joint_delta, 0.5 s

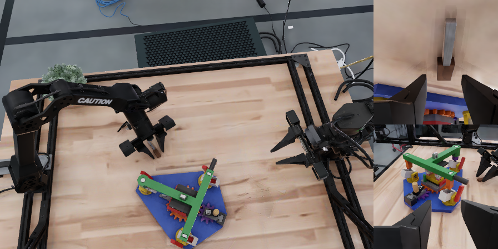R joints 13 12 17 -24 0 0, -45 -235 186, -19 92 -33, 98 20 0, 29. L joints 26 116 69 -39 38 -95, 56 85 20, -53 -29 -80, 49 -87 -1, 31. Camera -247 8 884, 41 -3 -91, -10 -99 -2

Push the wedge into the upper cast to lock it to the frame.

R500500500500500500499 L494507499509497499473
